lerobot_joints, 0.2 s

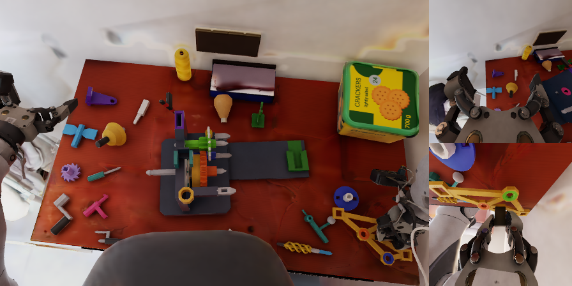R joints 72 -77 -120 -111 73 -20 54, 237 -417 85, -30 9 -95, -10 -99 -7, 25. L joints 63 -54 -105 -125 40 1 -72, 502 314 282, 91 -23 -34, -25 -97 -1, 117. Camera 167 -24 852, 37 0 -93, 0 -100 0
{"right_j1.pos": 71.6, "right_j2.pos": -77.3, "right_j3.pos": -120.1, "right_j4.pos": -111.1, "right_j5.pos": 72.8, "right_j6.pos": -20.0, "right_j7.pos": 53.5, "right_grip.pos": 21, "left_j1.pos": 62.9, "left_j2.pos": -53.9, "left_j3.pos": -104.9, "left_j4.pos": -125.0, "left_j5.pos": 40.0, "left_j6.pos": 1.0, "left_j7.pos": -72.4, "left_grip.pos": 97}

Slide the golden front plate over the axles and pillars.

{"right_j1.pos": 77.7, "right_j2.pos": -77.3, "right_j3.pos": -118.7, "right_j4.pos": -113.3, "right_j5.pos": 73.7, "right_j6.pos": -23.6, "right_j7.pos": 54.9, "right_grip.pos": 0, "left_j1.pos": 55.7, "left_j2.pos": -51.4, "left_j3.pos": -95.5, "left_j4.pos": -120.2, "left_j5.pos": 41.1, "left_j6.pos": 5.3, "left_j7.pos": -73.5, "left_grip.pos": 89}
